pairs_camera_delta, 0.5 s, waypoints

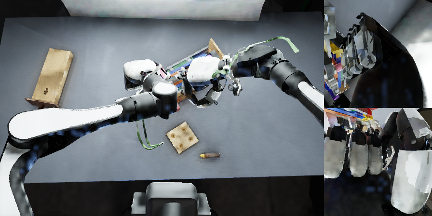R 105 -12 812, -36 89 28, 84 45 -32, 0, tips 38 84 65, 40 60 70, 25 72 4, 39 72 -9, 55 69 -26. L -43 -46 861, 42 24 88, -43 -80 42, 22, tips 30 -93 69, 31 -47 68, 17 -69 6, 32 -69 -7, 46 -70 -20. Camera 867, -2 -29 -96

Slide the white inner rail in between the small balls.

R: position x=+0 y=+0 z=+0 rotation rx=+0.0 ry=-0.1 rz=+0.0 thumb thumb_x=+0 thumb_y=+0 thumb_z=+0 index index_x=+0 index_y=+0 index_z=+0 | L: position x=+1 y=-1 z=-1 rotation rx=+0.0 ry=+0.4 rz=+0.0 grip=+21 thumb thumb_x=-1 thumb_y=-7 thumb_z=+2 index index_x=+0 index_y=+4 index_z=+2
